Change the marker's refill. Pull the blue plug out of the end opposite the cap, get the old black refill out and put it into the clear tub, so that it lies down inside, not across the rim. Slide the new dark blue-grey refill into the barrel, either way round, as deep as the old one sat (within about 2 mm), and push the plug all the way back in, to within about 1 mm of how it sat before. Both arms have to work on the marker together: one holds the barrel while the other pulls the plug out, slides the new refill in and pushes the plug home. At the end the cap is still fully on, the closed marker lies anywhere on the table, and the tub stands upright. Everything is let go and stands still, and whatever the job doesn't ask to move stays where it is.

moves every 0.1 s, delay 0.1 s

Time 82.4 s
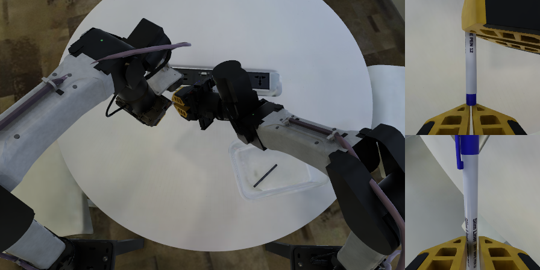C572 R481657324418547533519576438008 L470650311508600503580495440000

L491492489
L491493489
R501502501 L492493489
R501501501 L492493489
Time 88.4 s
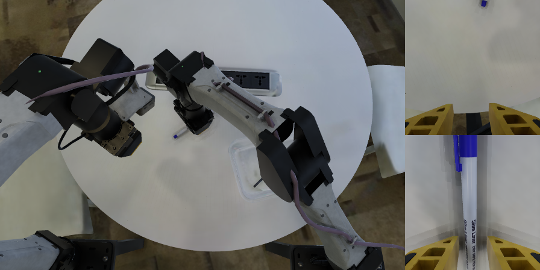C572 R492680317500600497560498420022 L458641295508600504579496439030

R499470500
R501459498502500502508
R504455495502500503508
R509448489502500503513
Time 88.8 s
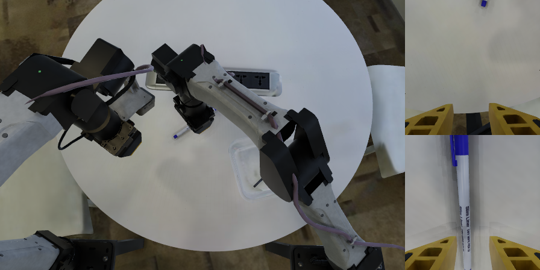C572 R494674316502600494559494420028 L458641295508600504579496439030

R510435489505500506510
R505444494506500507500
R503462495504500505500
R503483495
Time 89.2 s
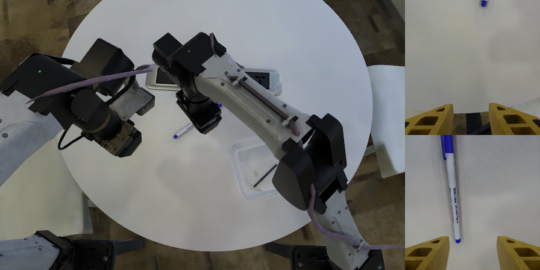C572 R496661313500600497560498420039 L458641295508600504579496439030

R502491496
R502491497
R502491497
R502491497
R501491497
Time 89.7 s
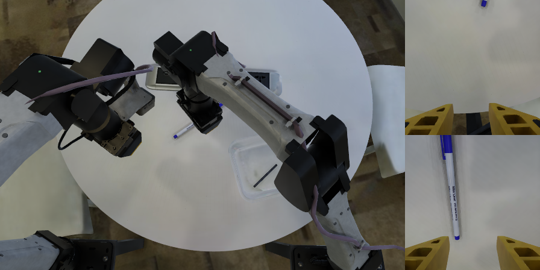C572 R497660313500600497560497420039 L458641295508600504579496439030

R500491498
R500494499
hold
hold
